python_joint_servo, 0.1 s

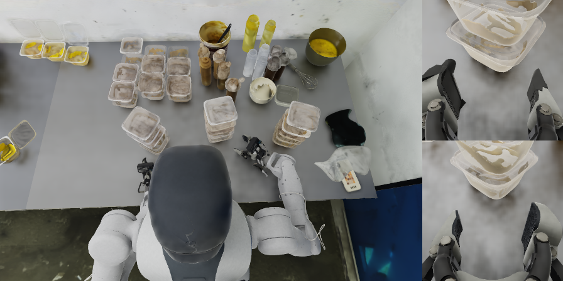R joints -99 -52 94 -105 -57 -49 8, 396 -197 54, 57 80 -21, 82 -58 0, 76. L joints 127 -72 -71 -128 84 30 1, 325 222 50, 97 10 -22, 10 -100 0, 76. Camera 45 -46 1114, 33 -1 -94, -2 -100 0
right.servo_j([-1.729, -0.915, 1.648, -1.827, -1.003, -0.851, 0.140])
right.gripper.move(0.076)
left.servo_j([2.218, -1.263, -1.248, -2.229, 1.471, 0.528, 0.014])
left.gripper.move(0.076)

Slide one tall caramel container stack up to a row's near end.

right.gripper.move(0.075)
left.servo_j([2.054, -1.360, -1.203, -2.164, 1.547, 0.600, -0.101])
left.gripper.move(0.075)
